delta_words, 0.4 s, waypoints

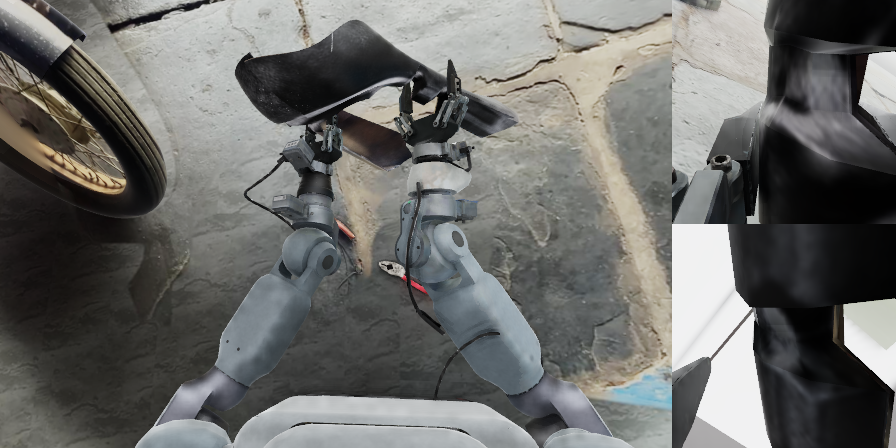R 73 807 428, 0 -6 100, -72 69 4, 88. L -118 962 446, 7 7 100, 84 -55 -2, 41. Camera 1310, -9 97 21, 100 10 0

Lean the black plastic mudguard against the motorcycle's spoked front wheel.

R right 5 down 6 near 90 tipaway 0 open 1 L left 13 down 1 near 10 tipnear 1 ccw 1 tipleft 1 close 41
